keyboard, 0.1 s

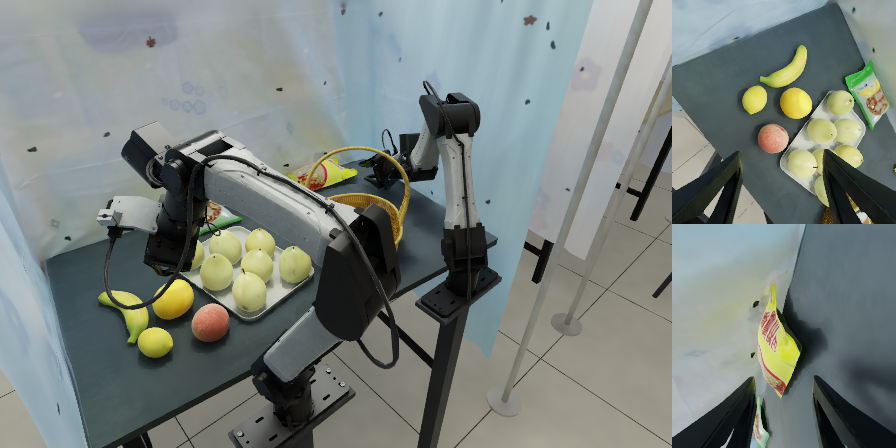R 87 656 1217, -72 34 61, 34 93 -12, 45. L -278 458 571, -45 84 30, -3 -35 94, 65. Camera 719, 0 58 82, 100 1 0

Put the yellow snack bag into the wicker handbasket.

R> a5 f5 w4 L> x1
